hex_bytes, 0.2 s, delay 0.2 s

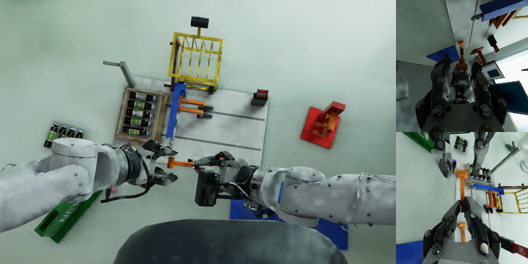R 1 908 143, -82 48 31, 15 -34 93, 7. L -61 888 147, 63 76 17, 15 -34 93, 39. Camera 1028, 0 97 24, 100 0 0

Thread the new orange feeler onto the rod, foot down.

800800800800800800FFF90F7576D1945845BBCAC6
